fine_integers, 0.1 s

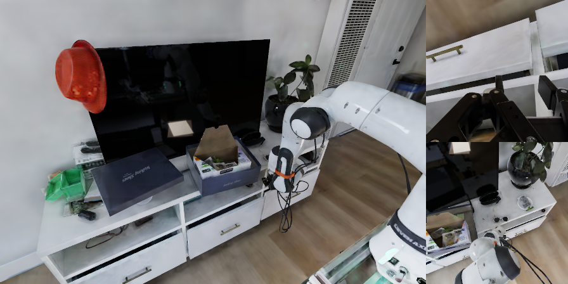R 579 -128 364, 19 -25 -95, 36 92 -17, 45. Camera -40 615 1229, 74 -40 -53, -47 -88 1
57948,-12756,36375,5095,28404,-3200,4475

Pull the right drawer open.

59265,-12765,34079,5309,28108,-3427,4503
